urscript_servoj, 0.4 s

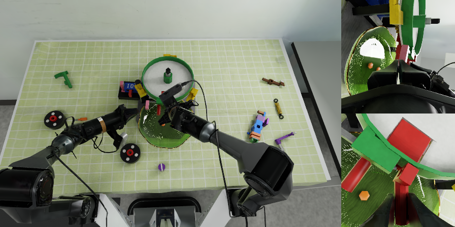R joints 48 99 -69 -33 42 36, 339 -45 133, 53 5 -85, 46 -86 23, 14. L joints -4 91 -34 73 -51 52, 326 102 150, 51 -77 -38, 18 -33 93, 0. Camera -3 1 868, 41 -4 -91, -4 -100 3
servoj([0.8309, 1.7277, -1.2098, -0.5692, 0.7361, 0.6333]) # right
rq_move(219) # right
servoj([-0.0612, 1.5844, -0.5954, 1.2709, -0.8897, 0.9074]) # left
rq_move(255) # left

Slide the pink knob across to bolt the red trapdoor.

rq_move(255) # right
servoj([-0.0908, 1.6557, -0.6228, 1.1516, -0.8993, 0.9509]) # left
